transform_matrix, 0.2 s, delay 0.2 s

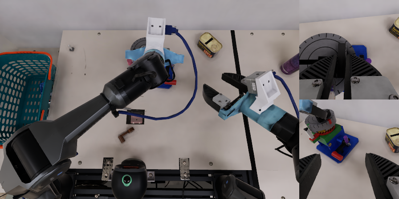R 308 -219 195, 70 55 -44, 53 -83 -19, 69. L 429 -40 176, 67 -6 -74, -10 -99 -1, 12. Camera 109 -27 685, 29 1 -96, 1 -100 -1
right matrix: 0.469 0.532 0.705 0.308 0.105 -0.826 0.553 -0.219 0.877 -0.186 -0.444 0.195; gripper: 0.069
left matrix: 0.737 -0.103 0.668 0.429 -0.082 -0.995 -0.063 -0.040 0.671 -0.008 -0.742 0.176; gripper: 0.012

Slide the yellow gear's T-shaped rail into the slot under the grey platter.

right matrix: 0.471 0.531 0.705 0.308 0.105 -0.827 0.553 -0.219 0.876 -0.187 -0.445 0.194
left matrix: 0.736 -0.090 0.671 0.432 -0.071 -0.996 -0.055 -0.036 0.673 -0.007 -0.740 0.165; gripper: 0.000
